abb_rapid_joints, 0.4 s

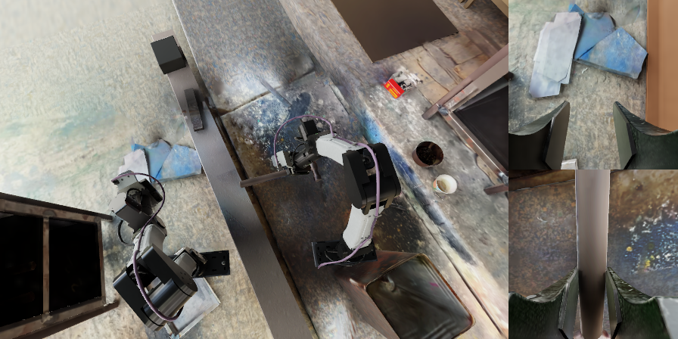R joints 12 117 65 -38 -32 -86, 316 -121 349, -11 52 -85, 99 16 -4, 28. L joints 40 75 17 26 13 9, 266 429 430, 78 35 -52, 41 -91 -1, 48. Camera 40 44 1271, 31 -1 -95, -9 -100 -1
T_ROB_R: MoveAbsJ [11.9,117.4,65.1,-37.6,-32.0,-86.4], vmax, fine, tool0;
T_ROB_R: g_MoveTo 27.9;
T_ROB_L: MoveAbsJ [40.1,75.5,17.2,26.0,13.5,8.9], vmax, fine, tool0;
T_ROB_L: g_MoveTo 48.1;

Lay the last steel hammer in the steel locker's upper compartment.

T_ROB_R: MoveAbsJ [13.9,113.0,69.3,-46.4,-35.1,-89.9], vmax, fine, tool0;
T_ROB_R: g_MoveTo 0.0;
T_ROB_L: MoveAbsJ [33.3,71.7,16.8,26.3,23.6,12.3], vmax, fine, tool0;
T_ROB_L: g_MoveTo 48.0;
